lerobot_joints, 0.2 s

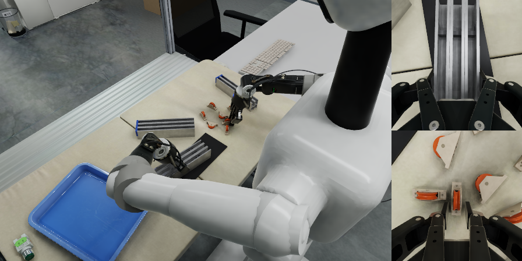R joints -26 -38 39 -80 44 -17 67, 393 -295 17, 16 13 -98, 65 -76 0, 27. L joints -69 15 -107 -61 -35 -40 -20, 401 21 40, -8 -44 -89, -98 18 0, 64. Camera -22 428 881, 43 -50 -75, -76 -65 0
{"right_j1.pos": -25.7, "right_j2.pos": -38.1, "right_j3.pos": 39.4, "right_j4.pos": -79.8, "right_j5.pos": 44.1, "right_j6.pos": -16.8, "right_j7.pos": 67.4, "right_grip.pos": 30, "left_j1.pos": -68.5, "left_j2.pos": 15.4, "left_j3.pos": -106.7, "left_j4.pos": -61.1, "left_j5.pos": -35.2, "left_j6.pos": -39.9, "left_j7.pos": -19.9, "left_grip.pos": 72}

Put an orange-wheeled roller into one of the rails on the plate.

{"right_j1.pos": -25.6, "right_j2.pos": -38.0, "right_j3.pos": 39.4, "right_j4.pos": -79.9, "right_j5.pos": 44.2, "right_j6.pos": -16.7, "right_j7.pos": 67.4, "right_grip.pos": 0, "left_j1.pos": -68.5, "left_j2.pos": 15.4, "left_j3.pos": -106.7, "left_j4.pos": -61.1, "left_j5.pos": -35.2, "left_j6.pos": -39.9, "left_j7.pos": -19.8, "left_grip.pos": 26}
